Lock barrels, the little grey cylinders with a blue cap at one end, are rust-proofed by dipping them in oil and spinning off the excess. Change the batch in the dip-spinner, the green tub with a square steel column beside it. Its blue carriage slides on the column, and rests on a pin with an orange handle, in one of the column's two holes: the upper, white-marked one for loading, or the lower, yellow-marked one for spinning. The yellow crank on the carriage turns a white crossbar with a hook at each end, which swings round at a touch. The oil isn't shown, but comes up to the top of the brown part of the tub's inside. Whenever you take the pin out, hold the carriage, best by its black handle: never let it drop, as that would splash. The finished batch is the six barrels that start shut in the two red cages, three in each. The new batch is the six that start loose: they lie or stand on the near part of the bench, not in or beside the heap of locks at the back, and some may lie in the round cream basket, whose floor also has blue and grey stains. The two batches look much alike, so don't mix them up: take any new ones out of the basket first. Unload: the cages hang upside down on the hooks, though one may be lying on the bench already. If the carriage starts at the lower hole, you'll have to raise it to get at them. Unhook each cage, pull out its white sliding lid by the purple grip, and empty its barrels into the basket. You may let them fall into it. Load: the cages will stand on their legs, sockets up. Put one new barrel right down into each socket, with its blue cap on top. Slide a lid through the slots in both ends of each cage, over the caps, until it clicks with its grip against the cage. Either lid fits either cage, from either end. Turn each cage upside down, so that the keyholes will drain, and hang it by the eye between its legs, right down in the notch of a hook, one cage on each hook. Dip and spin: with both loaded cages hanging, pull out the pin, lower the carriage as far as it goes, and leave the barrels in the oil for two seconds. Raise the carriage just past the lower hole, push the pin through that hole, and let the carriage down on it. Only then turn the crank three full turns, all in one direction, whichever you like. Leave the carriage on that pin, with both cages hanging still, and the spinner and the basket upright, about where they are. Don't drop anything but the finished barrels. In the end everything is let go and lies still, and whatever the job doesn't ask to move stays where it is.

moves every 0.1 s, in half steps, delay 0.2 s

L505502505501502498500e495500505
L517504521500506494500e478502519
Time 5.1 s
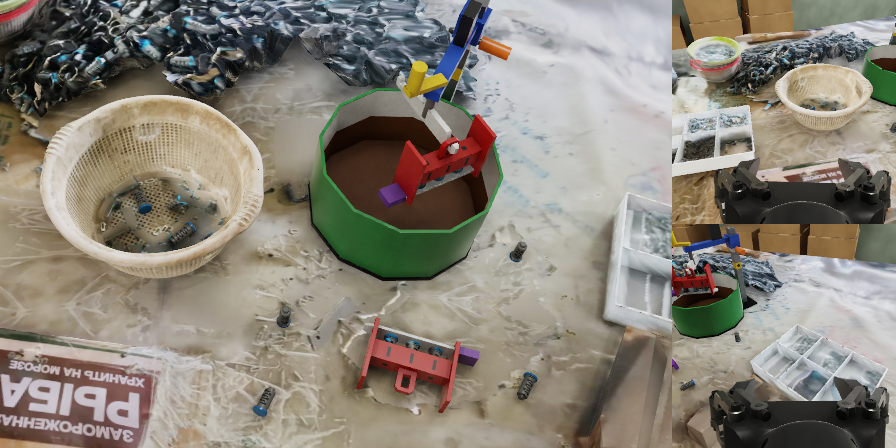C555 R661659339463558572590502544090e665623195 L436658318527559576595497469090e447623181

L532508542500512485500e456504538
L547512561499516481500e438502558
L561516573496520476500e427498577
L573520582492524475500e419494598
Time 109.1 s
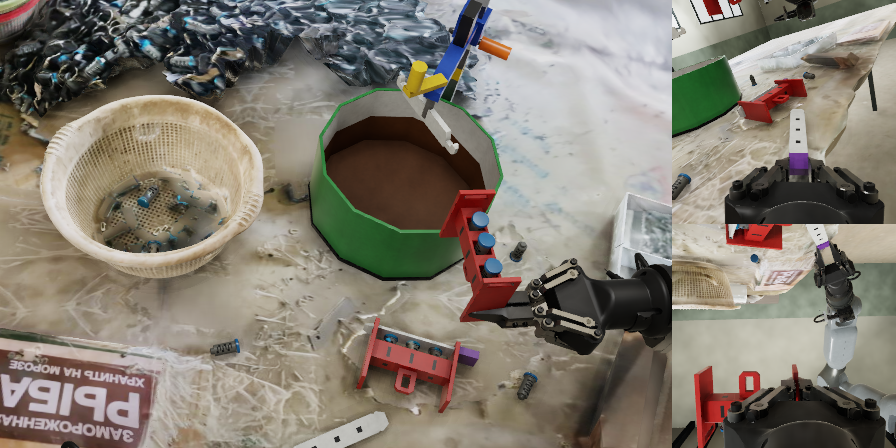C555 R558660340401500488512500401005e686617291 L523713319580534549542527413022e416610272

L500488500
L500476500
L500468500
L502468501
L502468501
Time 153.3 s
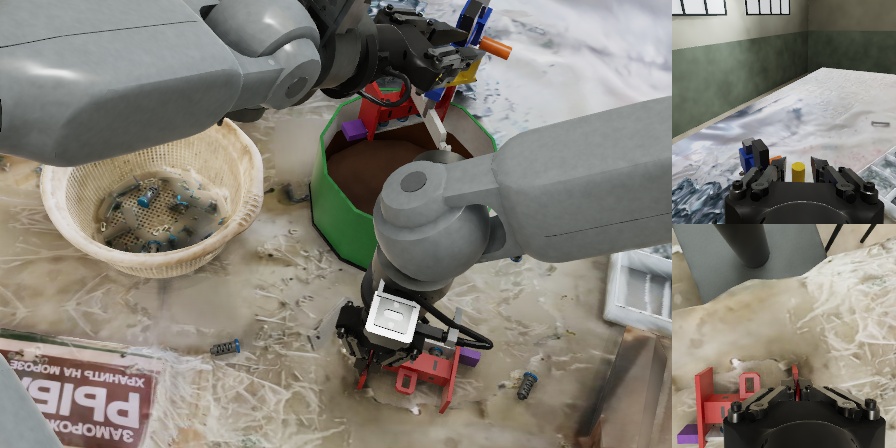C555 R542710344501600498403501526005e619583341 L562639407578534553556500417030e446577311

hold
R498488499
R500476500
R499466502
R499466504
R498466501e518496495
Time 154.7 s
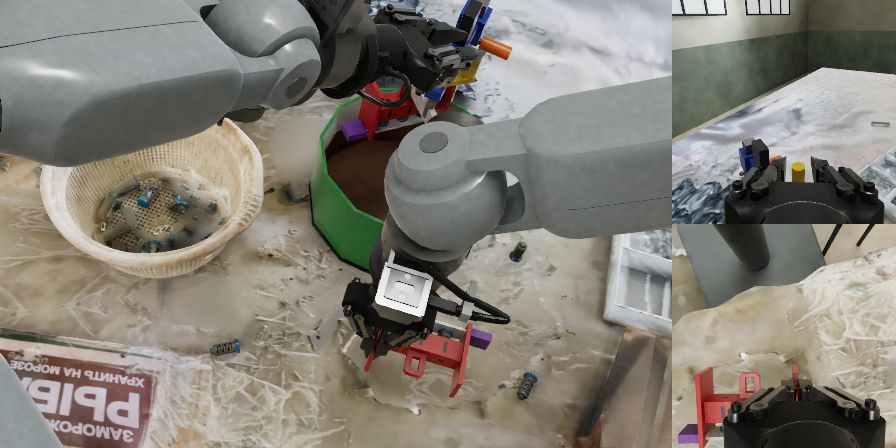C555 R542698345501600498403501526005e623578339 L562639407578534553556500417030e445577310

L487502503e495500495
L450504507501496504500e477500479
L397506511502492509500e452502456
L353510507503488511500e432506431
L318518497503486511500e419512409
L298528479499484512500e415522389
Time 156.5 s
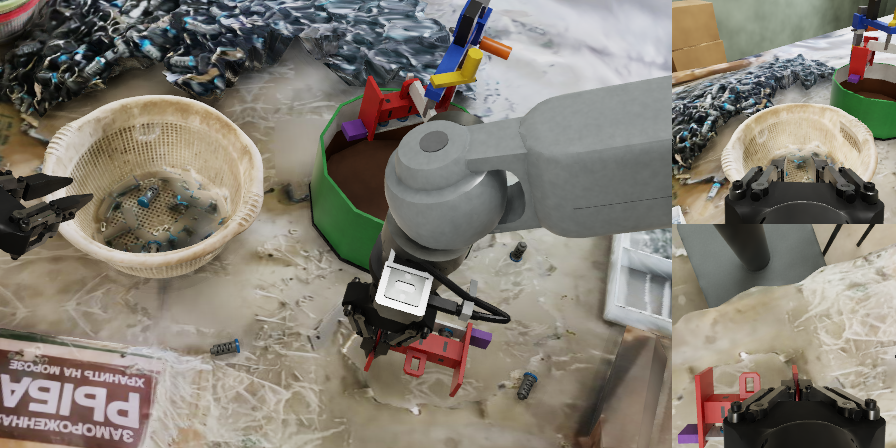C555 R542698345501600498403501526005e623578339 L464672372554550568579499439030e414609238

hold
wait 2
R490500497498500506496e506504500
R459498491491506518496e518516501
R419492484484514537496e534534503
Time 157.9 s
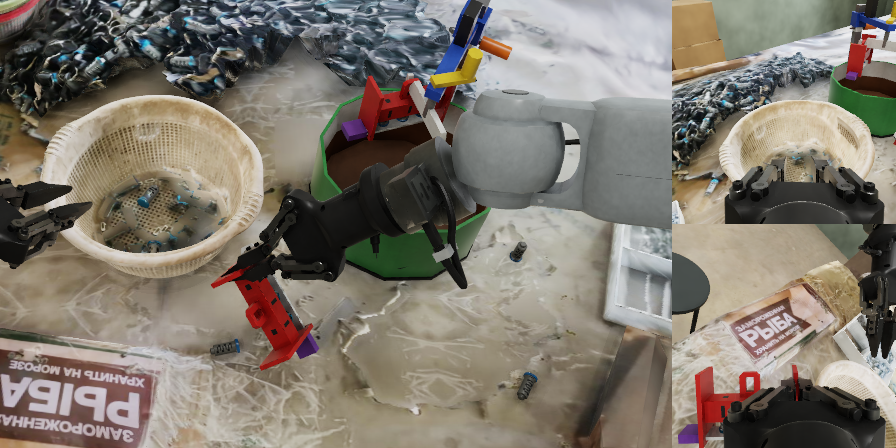C555 R499672356421561491450445567005e644599336 L464672371554550568579498438030e414610236

R534434617490540537496e542538474
R529464575494526523496e526524482
R514486531497512510496e510510493
R505500505
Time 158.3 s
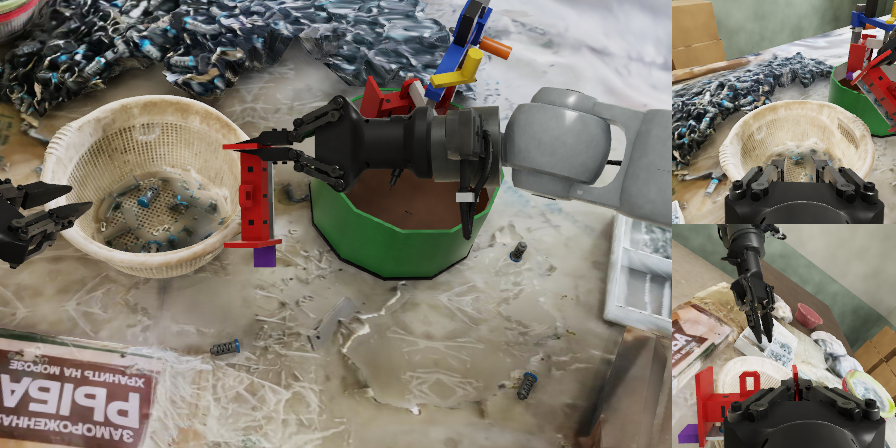C555 R501655381406532514493442581005e653607332 L464672371554550568579498438030e414610236

hold
hold
hold
hold
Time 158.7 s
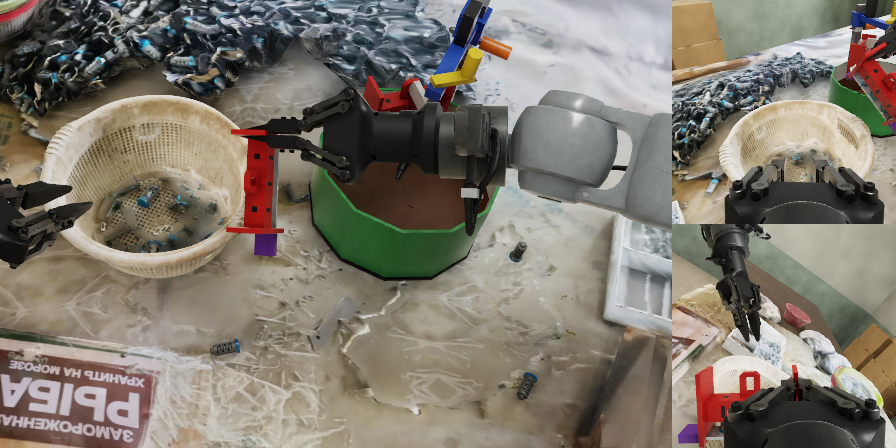C555 R502654383406530517496443582005e654609331 L464672371554550568579498438030e414610236

R489498503496502505496e493508504
R466492511491508516496e478526513
R436488522484516529496e457552521
R418492527474526541496e439578525
R416504535466534547496e426596521
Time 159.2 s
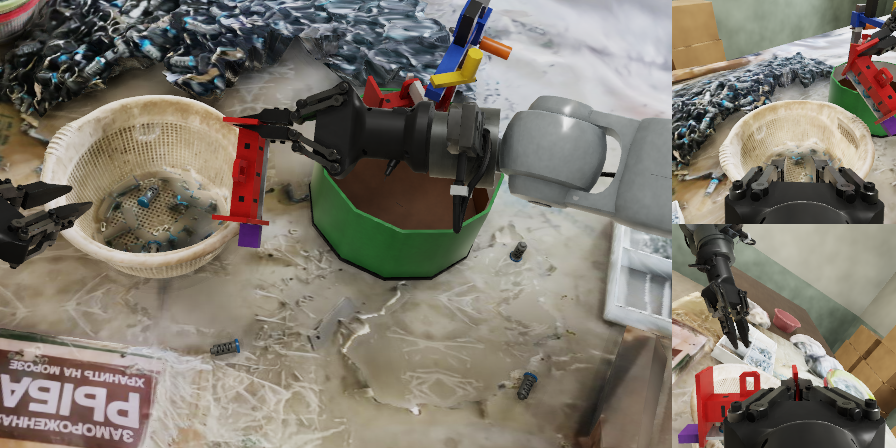C555 R498652386405522521506446584005e651612332 L464672371554550568579498438030e414610236

R427526538459538545496e420608513
R443546540456540540496e421610501
R462560533457538534496e427600492
R476562520464532525496e442582486
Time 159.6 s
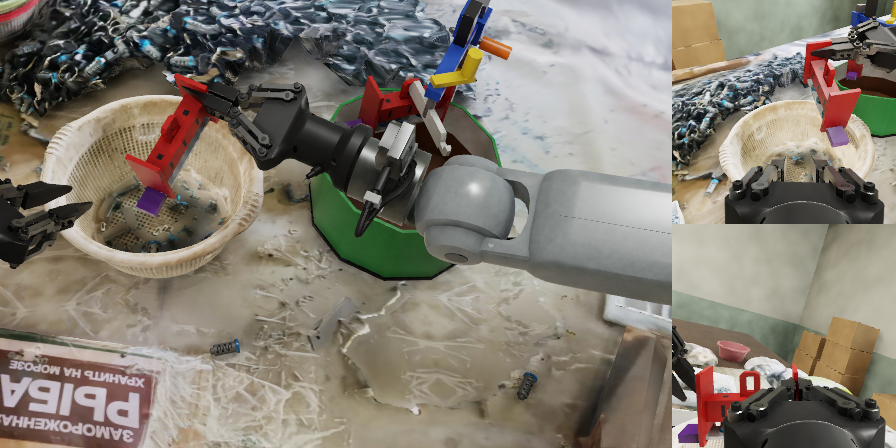C555 R485652397410501544542475587005e639629335 L464672371554550568579498438030e414610236

R486546506477518514496e462552487
R490520499490506507496e483522495
R496504501
hold
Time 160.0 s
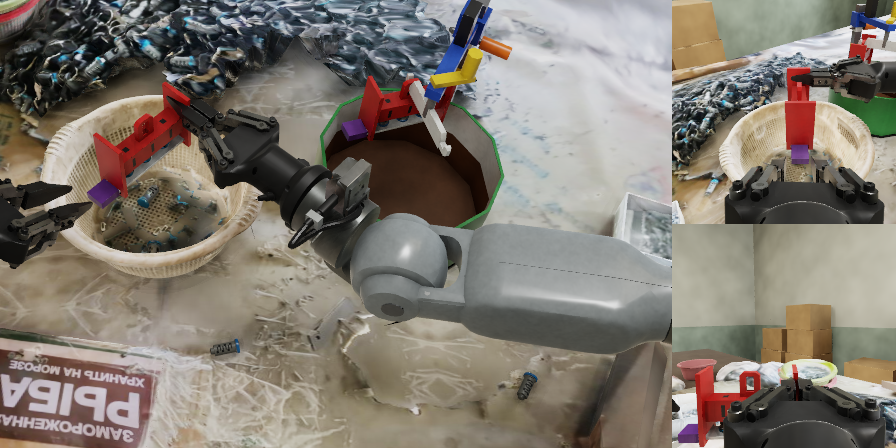C555 R482662401420499560560500580005e629643333 L464672371554550568579498438030e414610236

R499498498
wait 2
L503506505498500499506
L507510510498500499506
L505514512498500499505
L504516507
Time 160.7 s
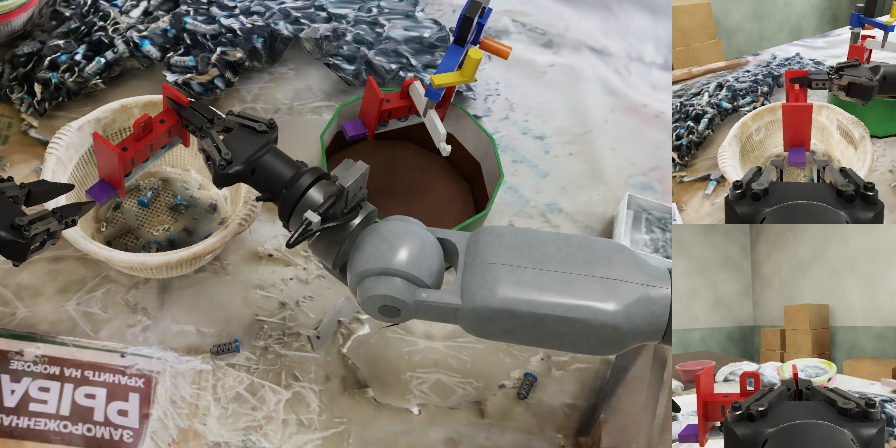C555 R481662401421499561561501579005e629643333 L465672372554550567579498438033e414609238

L502514509
L502512507
L502510507
L503510505
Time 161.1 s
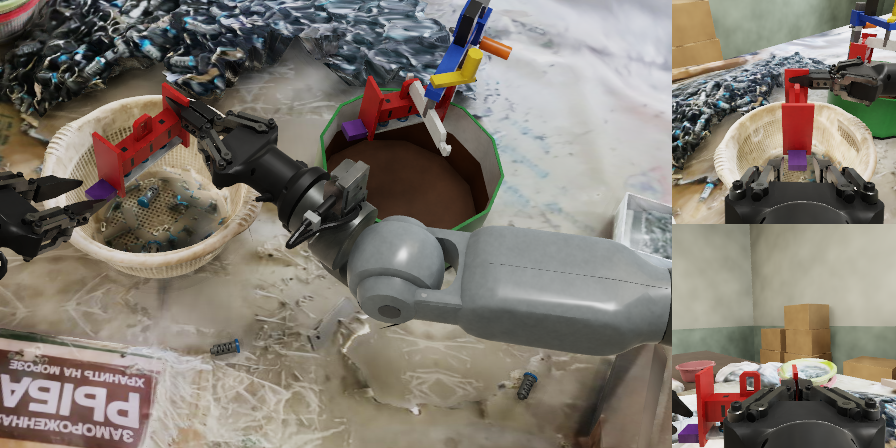C555 R481662401421498561561501579005e629643333 L466674374555551567578498438036e413606242

L503510505
L501510504
L500510506
L500510506
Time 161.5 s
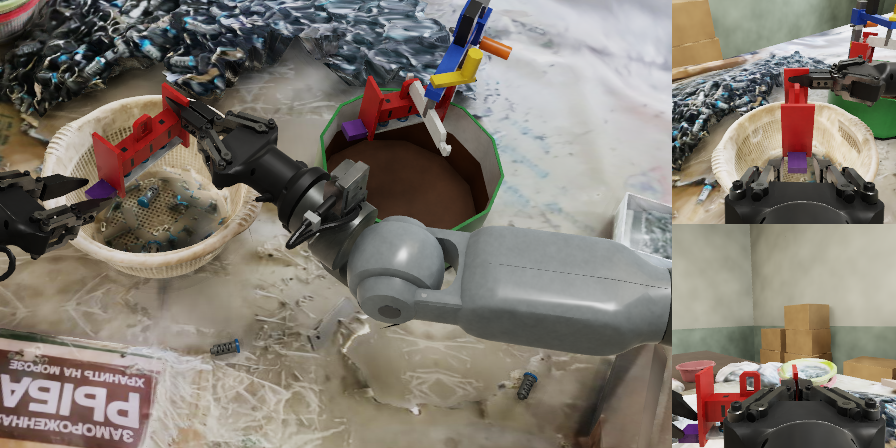C555 R481662401421498561561501579005e629643333 L468675375555551567578498438036e413604244

L501510504
L501510504
L500510506
L501508504
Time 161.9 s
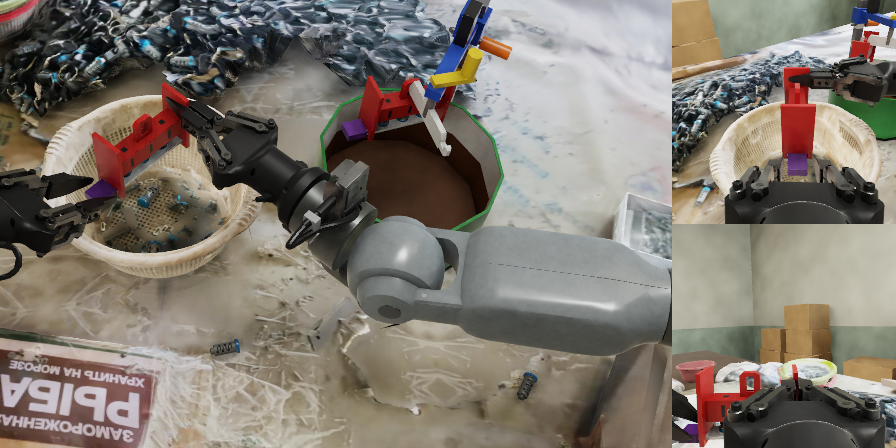C555 R481662401421498561561501579005e629643333 L468676376555551567578498438036e413602247

L499508504
L501510504
L499508504
L498506501498498499464
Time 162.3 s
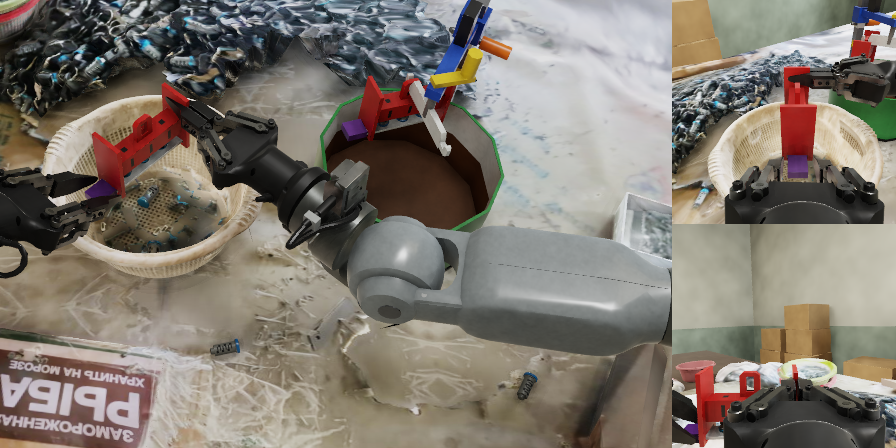C555 R481662401421498561561501579005e629643333 L469676378555551567578498438036e413601249

L496504501500498500464
L496504499500498500475
L496506499500498500479
L498504499500500500479
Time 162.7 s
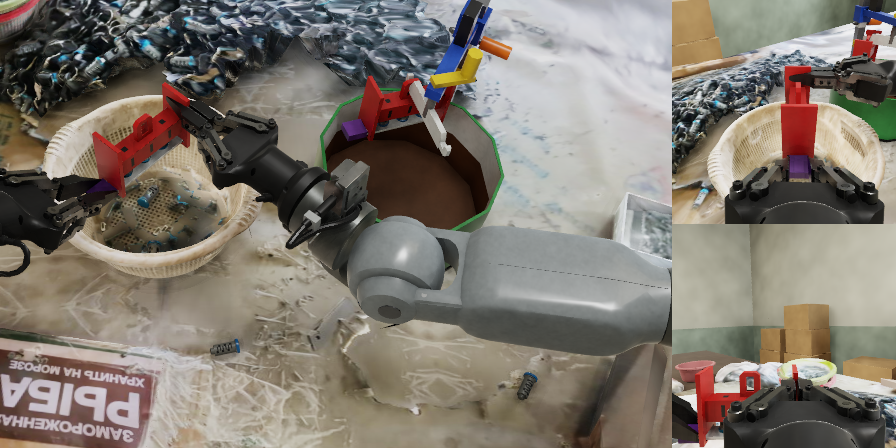C555 R482662401421498561561501579005e629643333 L469677378554551567578498438022e413601250

L496504499498500499479
L496504499
L496504499
L498504499
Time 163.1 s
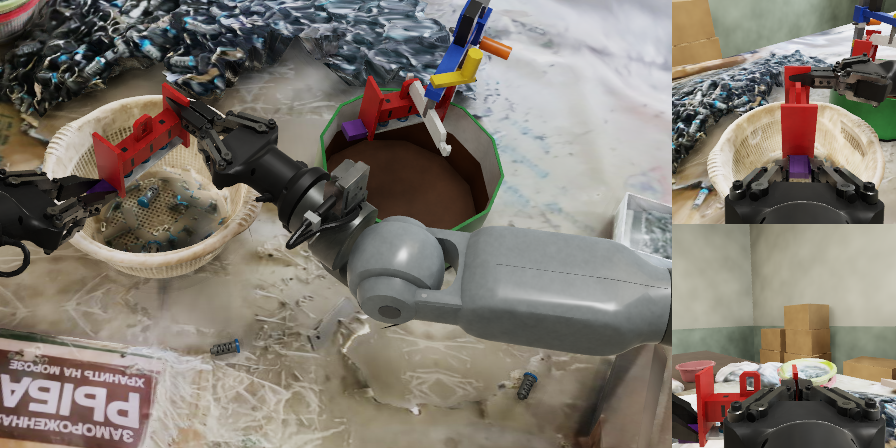C555 R481662401421498561561501579005e629643333 L469677378555551567578497438022e413601250

L498504499
L498504499
L498504499
L498504499
L498504499
L498504499
L498502499
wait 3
R503498505 L491502489
R506498510 L483502481
R510498515 L480502476
R514498523 L480502476
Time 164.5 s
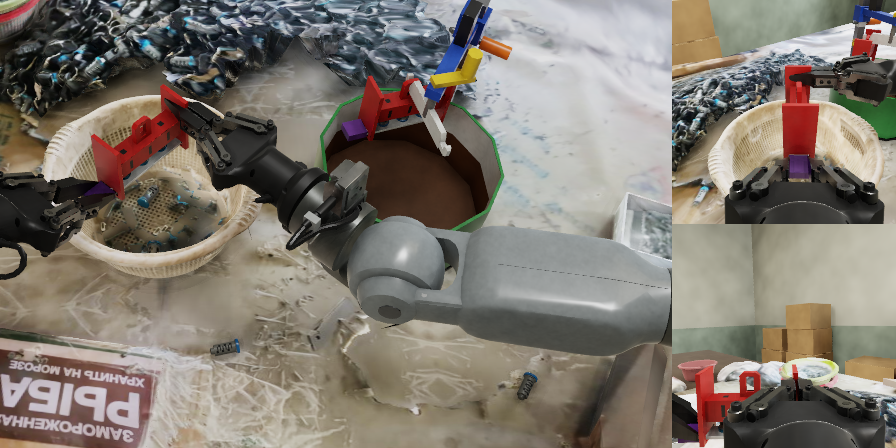C555 R481662401420499560560501580005e629643333 L468677377555551567578497438022e413602248

R515496521 L482498476
R515494521 L483496479
R515494521 L484496481
R514494518 L486496484
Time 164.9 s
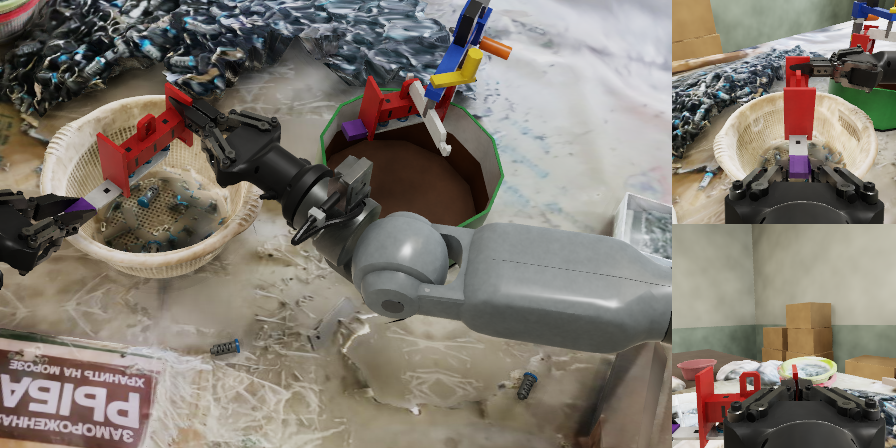C555 R482663402420499560560501580005e629643333 L464678372554551566579497438022e413607240

R512494516 L488496484
R512494516 L488496484
R512496516 L489498487
R512496516 L489498487
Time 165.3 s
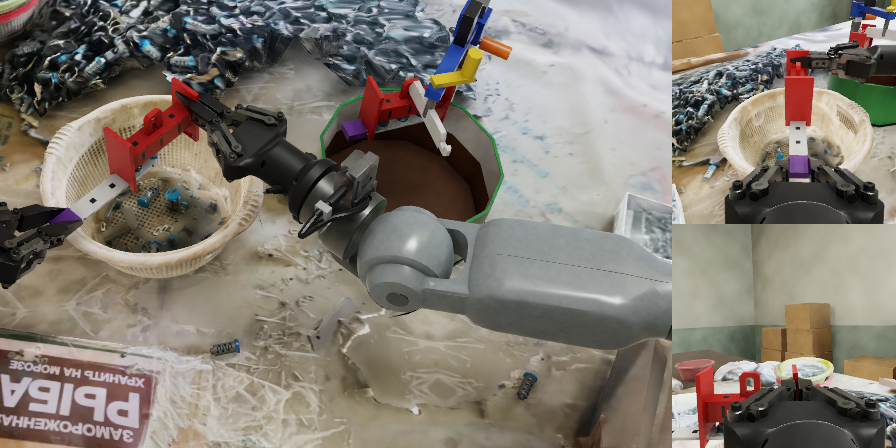C555 R484663404420499560560501580005e630643333 L462678368554551567579497438022e414611235

R508496515 L491496489
R508496515 L493496490
R509496513 L492496492
R507496510 L494496492
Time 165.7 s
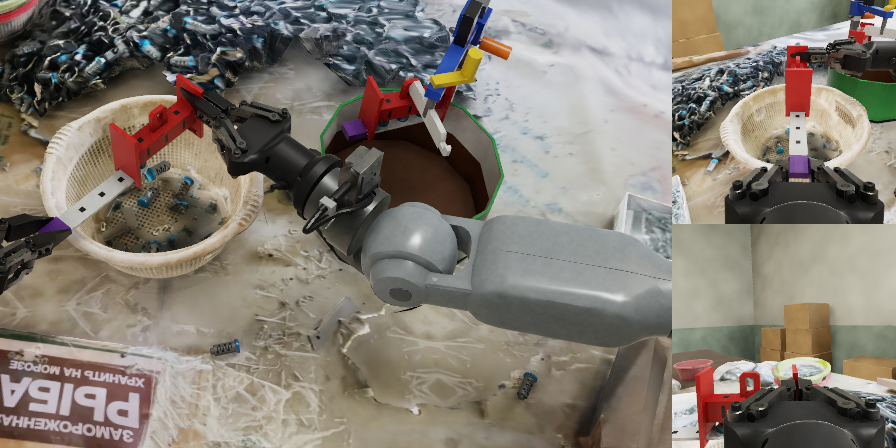C555 R485663406420499560560501580005e631643333 L459678365554551567579497438022e415615231

R507496510 L494498492
R507496510 L494498492
R509498511 L496498493
R509498513 L496498493
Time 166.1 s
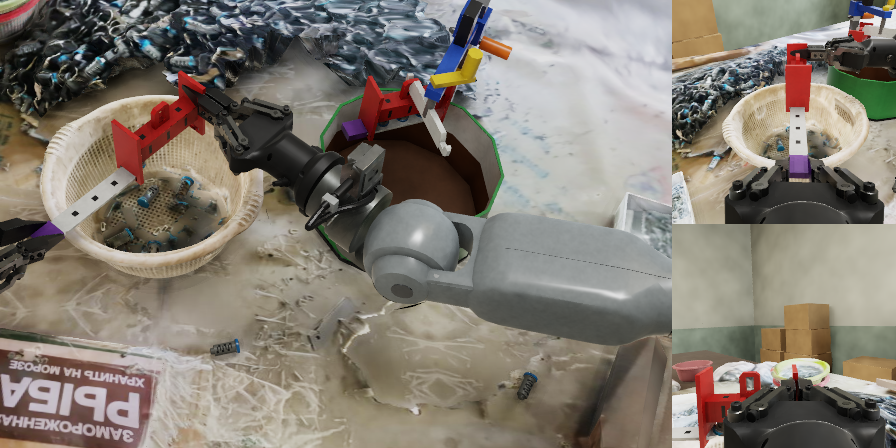C555 R485662406420499560560501580005e631642333 L458677363554551567579497438022e416616228

R507498510 L496498493
R506498508 L496498493
R507502506 L498496493
R505506505 L495494495
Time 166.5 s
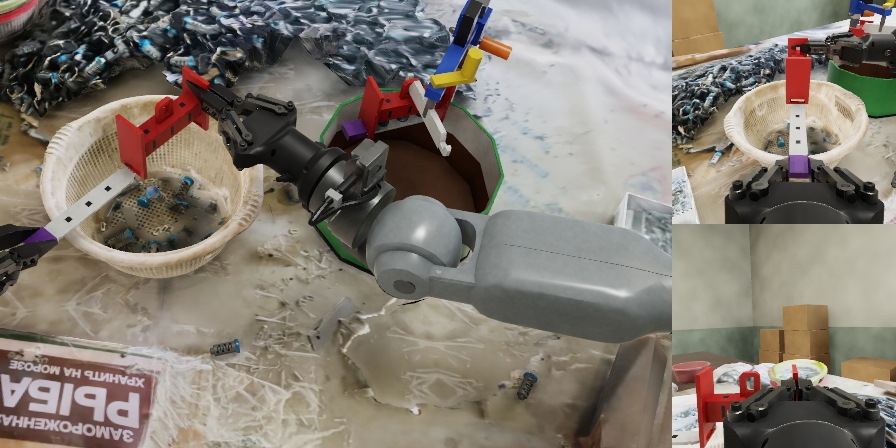C555 R486661408420498560560501580005e631642333 L457678362554551567579497438022e417618227

R504504507 L497494495
R504504507 L497494495
R505504505 L497494495
R505504504 L501494498
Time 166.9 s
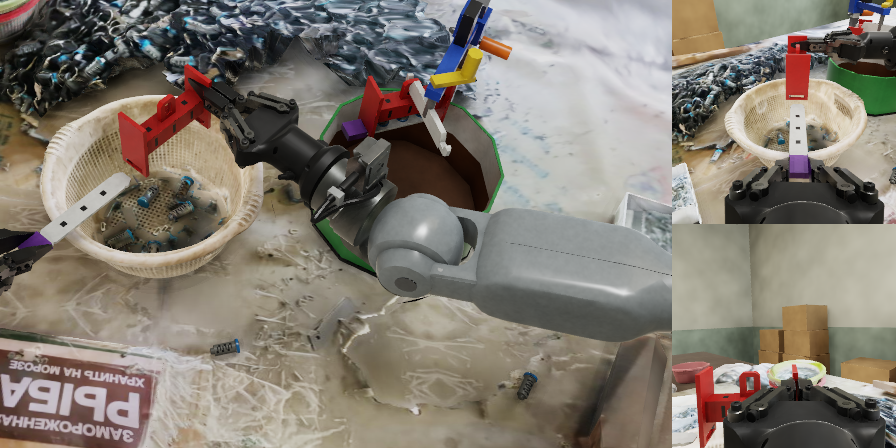C555 R487661408420498560560501580005e632642333 L456678360554551567579497439022e417619225

R505504504 L502494501
R503504503 L502494501
R501504502 L502494501
R501504502 L502494501
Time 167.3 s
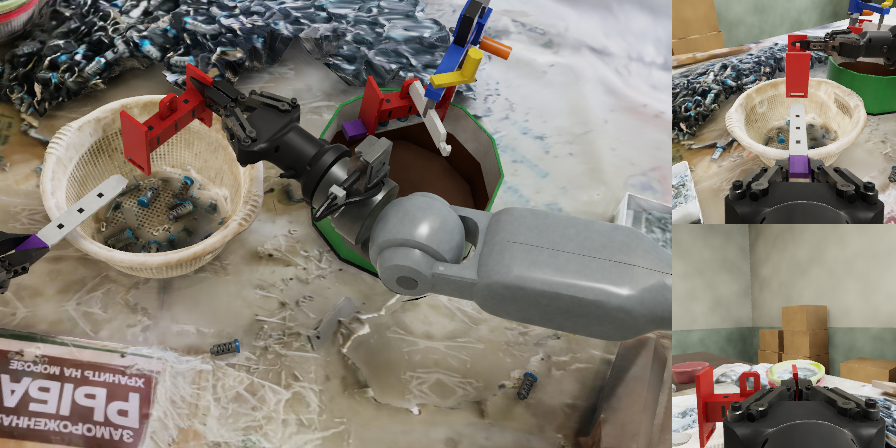C555 R487662409421498561561501579005e632642333 L455678360554551567579497438022e417619224

R501504502 L504494501
L504494501
L502496501
L502496501
L501496502
L501496502
L502496501
L502496501
L502496501
L502496501
L501496502
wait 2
R509496498505498497496e511494499
R536486491514494496496e537480496
R573474483527490491496e575462485
R612470471537484485496e607444472
R639474449541480480496e631430453
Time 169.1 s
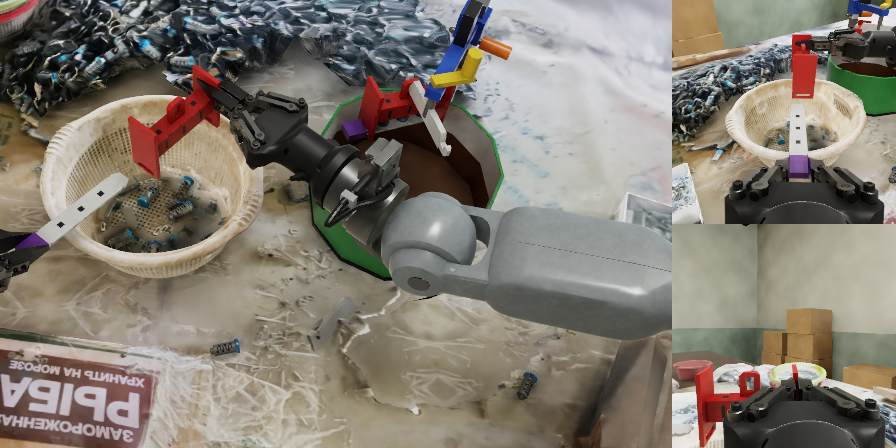C555 R491660407418496557558494582005e637639332 L455677360554551567579497438022e417619224

R657480427542478476496e643422432
R662490402538476475496e643418411
R661500385534476474496e634422392
R649506373530476475496e619430379
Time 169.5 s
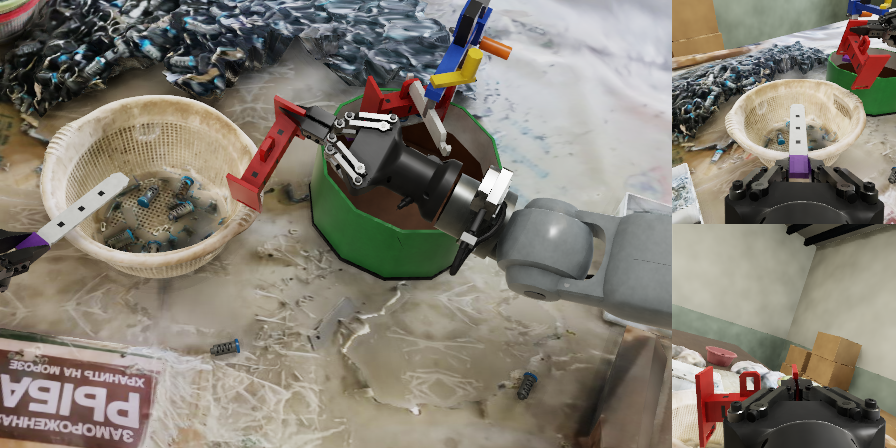C555 R515655392409493540540463584005e660626322 L455677360554551567579497438022e417619224

R633508373524478480496e596442377
R609508385519482484496e573454385
R579508410512488487496e551468406
R546502446506494493496e529482440
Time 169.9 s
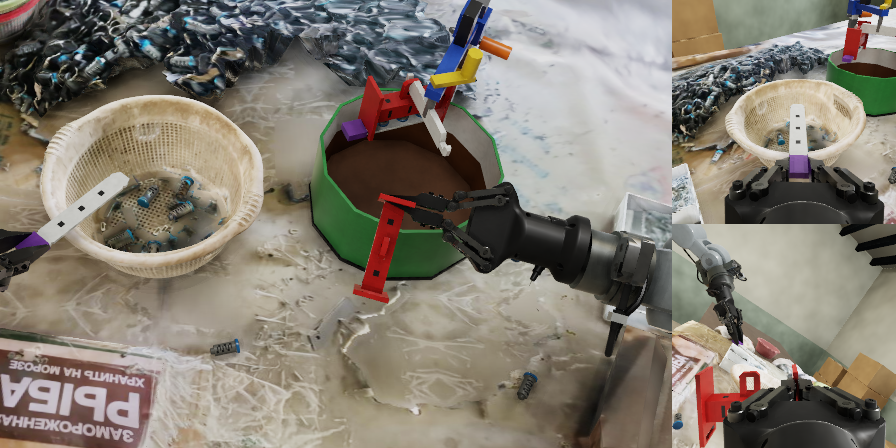C555 R541657366402502521516441579005e681614302 L455677360554551567579497438022e417619224

R520496479e512492472
R505498495
hold
hold
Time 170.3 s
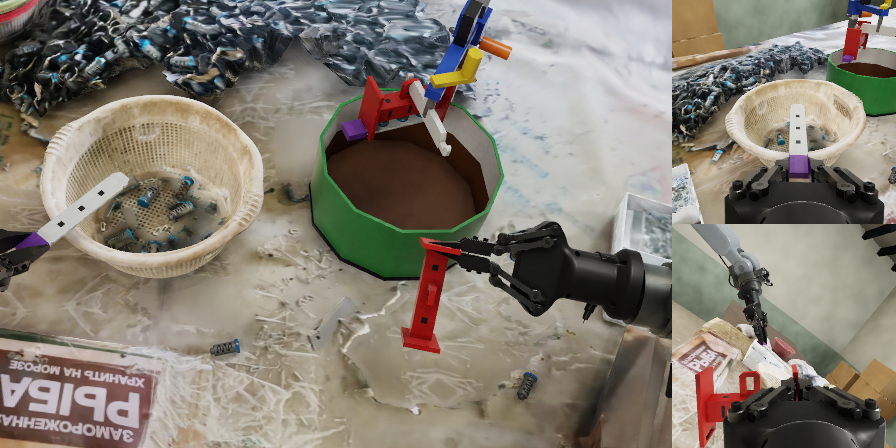C555 R549658356402505517510438578005e687611291 L455677360554551567579497438022e417619224

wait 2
R501498498548498491496
R501498498594496483496
R502496501611494481496
R500498500617494481496
R502498501622494480496
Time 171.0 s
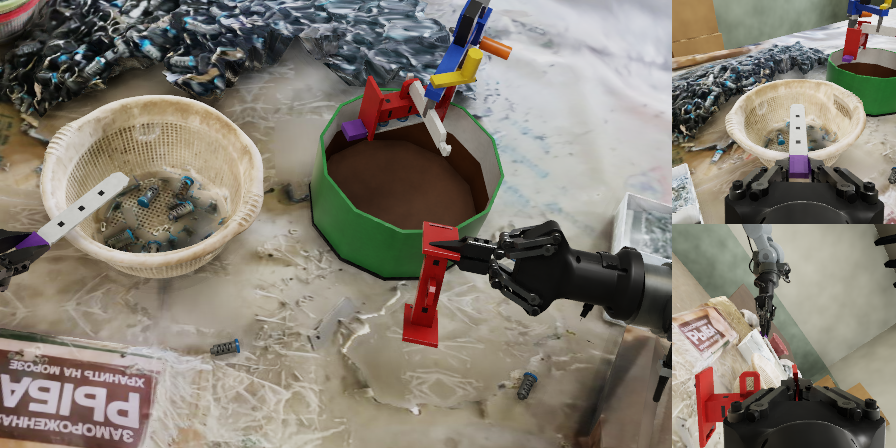C555 R549657356402506517503412548005e687611291 L455677360554551567579497438022e417619224

R501498498624492479496
R501496498620492479496
R500496500613494482496
R498498499609494482496
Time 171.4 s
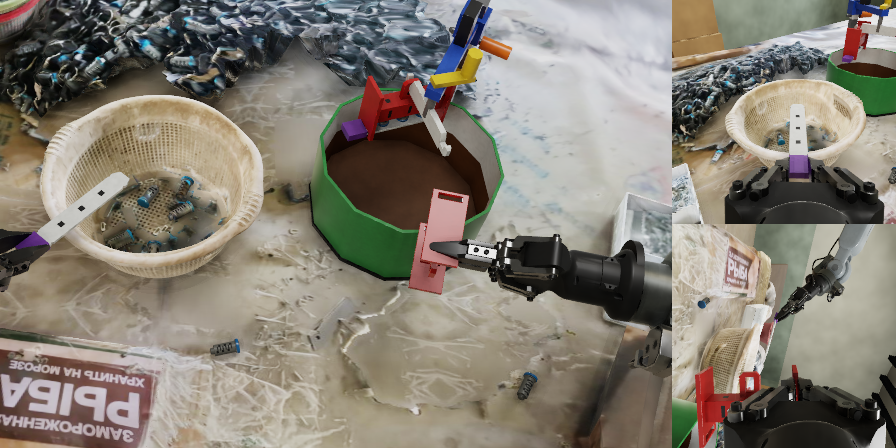C555 R549657356402507518487407466005e687612290 L455677360554551567579497438022e417619224

R499500498607494480496
R500498500561496488496
R499496502515500498496
hold
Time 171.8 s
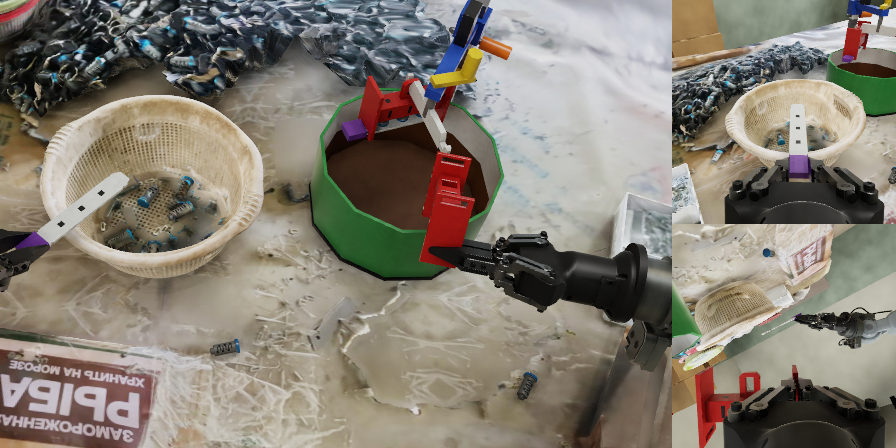C555 R549657356402506519481458411005e687612291 L455677360554551567579497438022e417619224

hold
hold
R514500502e504496493
R546500507509502496496e512486472
R593498516519504493496e522474444
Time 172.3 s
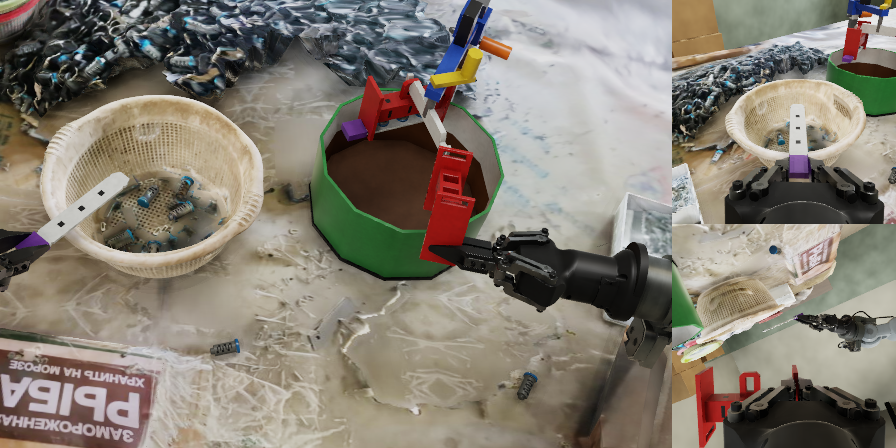C555 R549657356402506519481461410005e688612290 L455677360554551567579497438022e417619224

R634498517524508490496e529470412
R664500506525510490496e530476386
R677504485527510491496e524494368
R672518463527510493496e515514357
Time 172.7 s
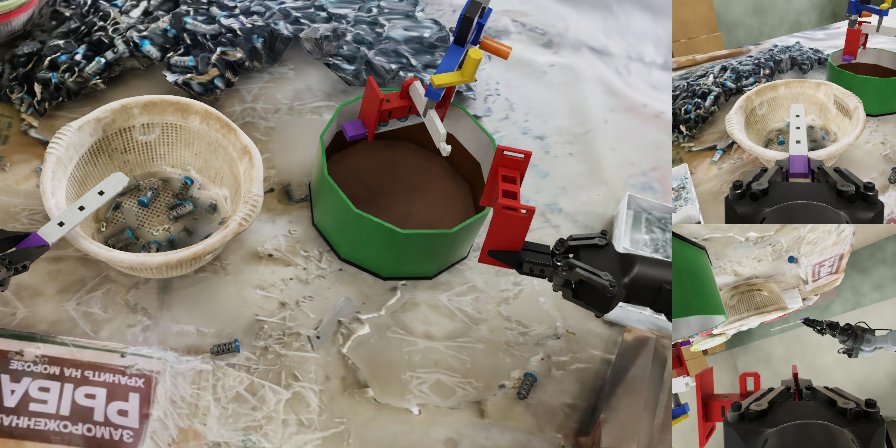C555 R568657356402508520479474406005e691609278 L455677360554551567579497438022e417619224

R652528440521508498496e502544357
R620530427522504504496e488572364
R584536428519504507496e478584384
R546536432514500510496e472580413
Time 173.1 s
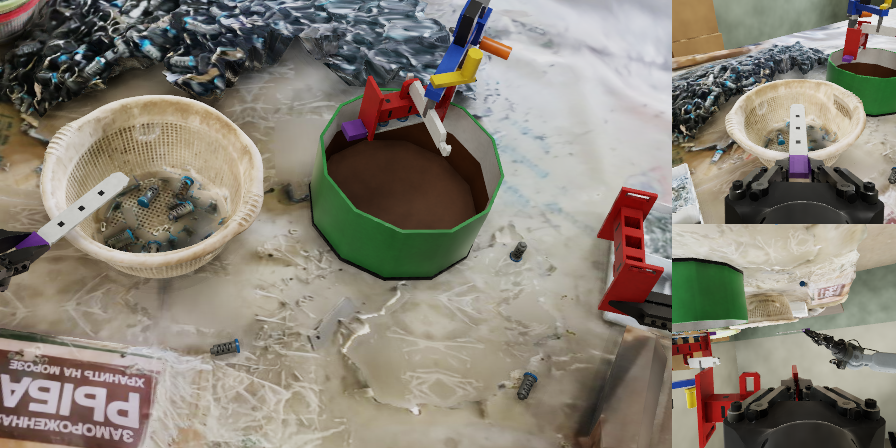C555 R598662345403508523476491403005e693612253 L455677360554551567579497438022e417619224

R521532446510500509496e473570439
R509522469507500506496e481546466
R503506490e491522487
hold
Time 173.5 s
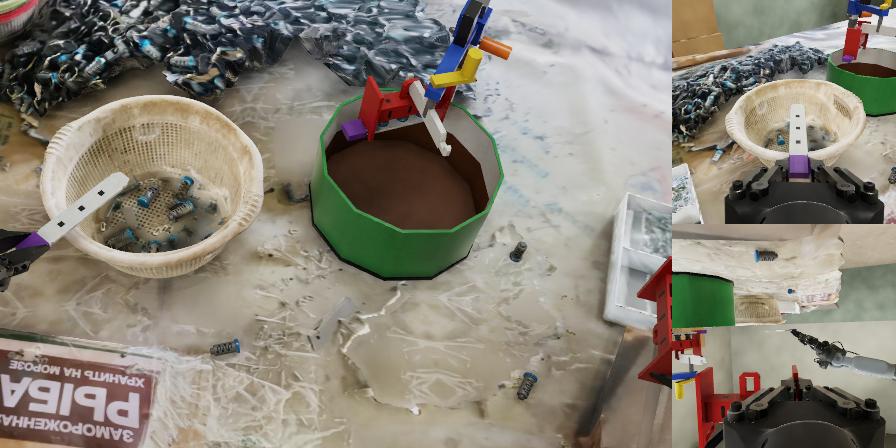C555 R606669331403502522478499403005e689625237 L455677360554551567579497438022e417619224

hold
hold
hold
L546502498502504499490e496488507
